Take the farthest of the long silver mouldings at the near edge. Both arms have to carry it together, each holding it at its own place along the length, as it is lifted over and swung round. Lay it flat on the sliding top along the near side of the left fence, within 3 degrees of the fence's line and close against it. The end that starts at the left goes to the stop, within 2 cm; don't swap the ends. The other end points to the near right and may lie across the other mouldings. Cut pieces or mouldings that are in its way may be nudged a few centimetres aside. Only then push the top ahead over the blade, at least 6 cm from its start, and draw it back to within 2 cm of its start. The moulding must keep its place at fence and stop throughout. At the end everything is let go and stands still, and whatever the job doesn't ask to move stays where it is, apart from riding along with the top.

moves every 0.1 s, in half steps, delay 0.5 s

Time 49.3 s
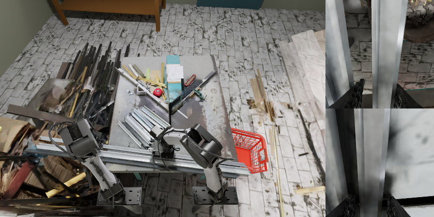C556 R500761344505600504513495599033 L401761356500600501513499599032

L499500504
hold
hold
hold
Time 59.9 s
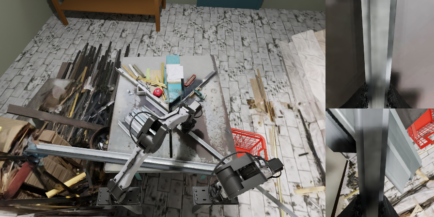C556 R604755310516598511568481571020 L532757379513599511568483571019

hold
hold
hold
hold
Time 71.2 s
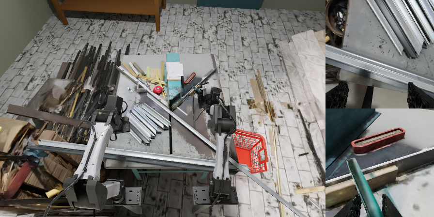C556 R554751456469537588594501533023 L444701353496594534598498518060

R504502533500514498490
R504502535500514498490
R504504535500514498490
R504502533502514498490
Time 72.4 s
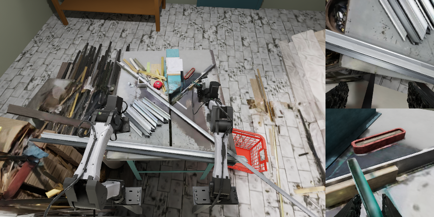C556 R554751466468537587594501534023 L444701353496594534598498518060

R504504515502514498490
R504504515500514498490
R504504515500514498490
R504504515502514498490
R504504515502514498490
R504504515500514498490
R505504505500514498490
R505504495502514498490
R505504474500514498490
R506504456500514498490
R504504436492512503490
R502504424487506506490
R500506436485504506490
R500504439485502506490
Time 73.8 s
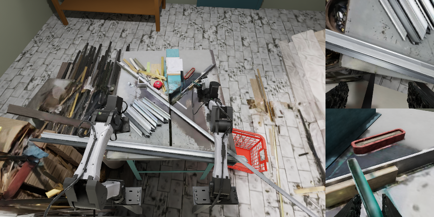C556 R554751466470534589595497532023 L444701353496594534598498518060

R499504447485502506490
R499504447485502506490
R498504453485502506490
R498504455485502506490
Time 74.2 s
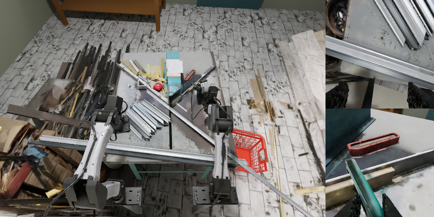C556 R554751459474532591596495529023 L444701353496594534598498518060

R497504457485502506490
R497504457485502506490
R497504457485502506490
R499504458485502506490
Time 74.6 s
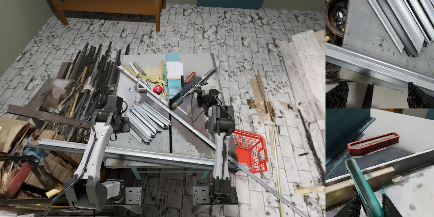C556 R554751454475532591596495528023 L444701353496594534598498518060

R499504458485502506490
R499504464485502506490
R498502467485502506490
R497502473485502506490
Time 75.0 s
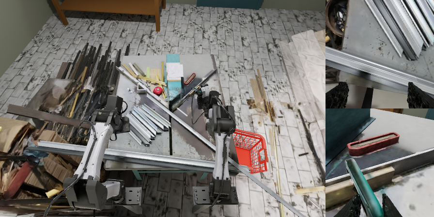C556 R554751451475532591596495528023 L444701353496594534598498518060

R497502473485502506490
R497504473485502506490
R499502474485502506490
R499502474485502506490
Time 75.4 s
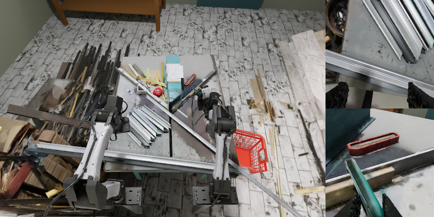C556 R554751449475532591596495528023 L444701353496594534598498518060

R499502474485502506490
R497502473485502506490
R497504473485502506490
R497504473485502506490
R499502474485502506490
R499504474485502506490
R499502474485502506524
R497502473485502506524
R497502475487502506521
R498484488
R498468498
R498466504506498499500
R498476498
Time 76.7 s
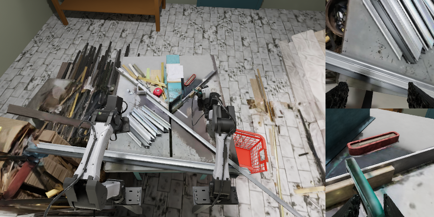C556 R555754447475535590596498527046 L444701353496594534598498518060

R502490486
R508490469
R511474459
R518446456
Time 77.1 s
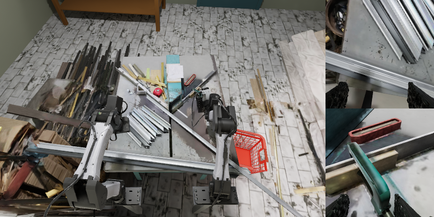C556 R555752446475537590596500526046 L444701353496594534598498518060

R521422458508498499500
R519418464508496499500
R512424469506494499500
R503454474500492498500
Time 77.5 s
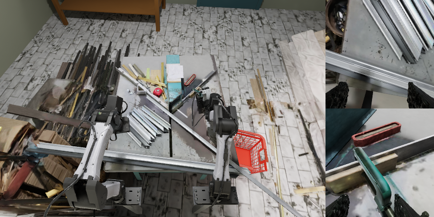C556 R555751441476540588597501526046 L444701353496594534598498518060

R499480478496492498500
R496506483494492497500
R496520487494492499500
R497520492496492498500
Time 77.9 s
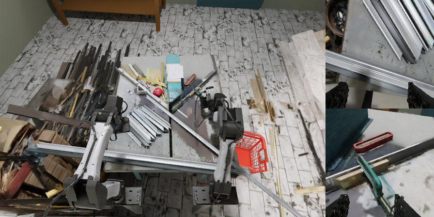C556 R559736436478536591597500524046 L444701353496594534598498518060

R497516494498492498500
R497516494498492498500
R497514494498494498500
R499514496
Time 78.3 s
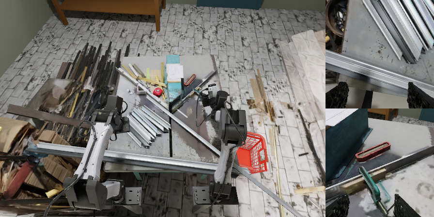C556 R559731434478536591597500524046 L444701353496594534598498518060

R498514498
R498512498
R498510500
R500512500
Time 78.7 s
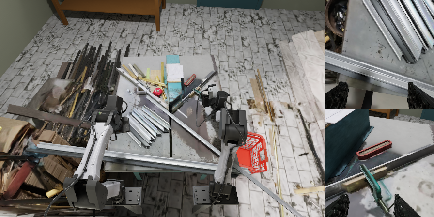C556 R559732433476536590597500525046 L444701353496594534598498518060

R500510500
R500510500
R500510500
R500510500
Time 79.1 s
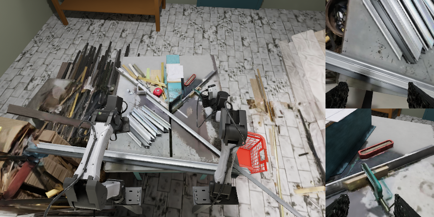C556 R559732433475536590596499527046 L444701353496594534598498518060

R500510500
R500510500
R500510500
R500510500
R500506500
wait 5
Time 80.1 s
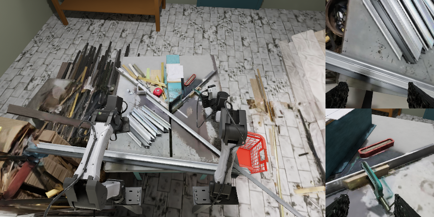C556 R559733433475537589596500527046 L444701353496594534598498518060

hold
hold
hold
hold
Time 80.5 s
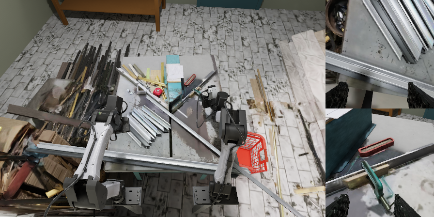C556 R559733433475537589596500527046 L444701353496594534598498518060

hold
hold
hold
hold
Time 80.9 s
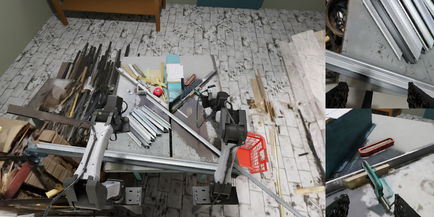C556 R559733433475537589596500527046 L444701353496594534598498518060

done
